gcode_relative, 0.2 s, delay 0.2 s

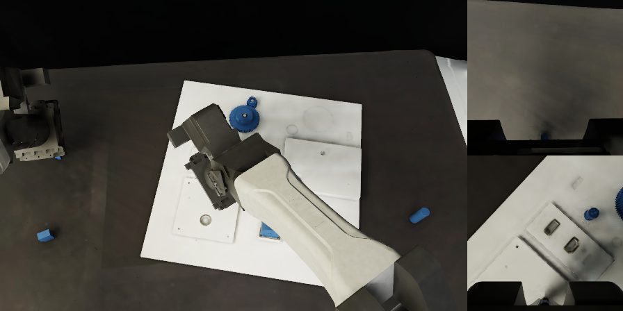R 394 -23 37, 32 18 -93, 49 -87 0, 9. L 516 301 25, 51 5 -86, 9 -100 0, 30. Camera 154 -14 735, 42 -4 -91, -7 -100 1

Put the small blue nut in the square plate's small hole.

T1 G91 G1 X0.2 Y0.1 Z2.1 A0.0 B0.0 C0.0 S26.5
T2 G91 G1 X0.1 Y0.0 Z0.4 A0.0 B0.0 C0.0 S27.7
